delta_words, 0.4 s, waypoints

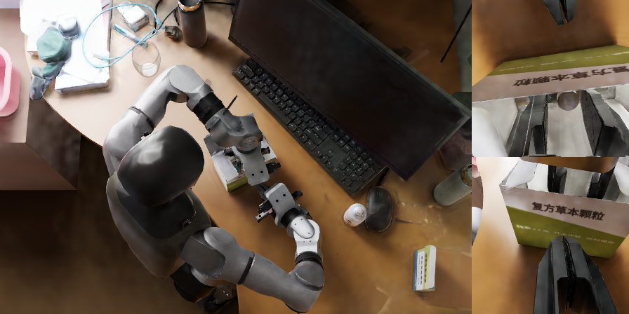R 55 1457 330, -58 38 72, 78 1 62, 0. L 28 1476 385, 4 99 -16, -94 -1 -34, 25. Camera 1528, 0 96 27, 100 0 0

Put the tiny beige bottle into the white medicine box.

R right 0 tipaway 0 L left 1 down 4 near 2 tipaway 0 open 15
